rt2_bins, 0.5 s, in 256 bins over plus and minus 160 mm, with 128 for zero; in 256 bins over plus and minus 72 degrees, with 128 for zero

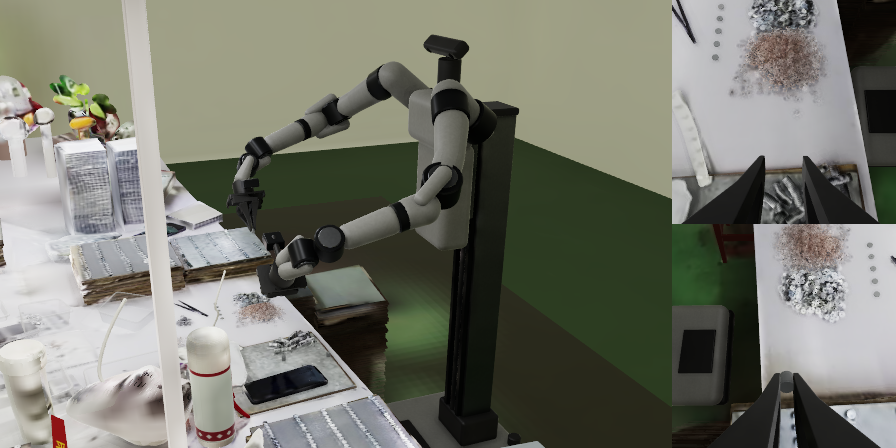R 485 -155 149, -2 67 -74, 100 1 -1, 8. L 526 220 123, -1 -67 -74, -100 1 0, 23. Camera 928 1692 845, -33 -88 -34, -94 35 0

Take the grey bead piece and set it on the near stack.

0 108 33 112 65 128 128 239 135 192 95 191 128 129 187
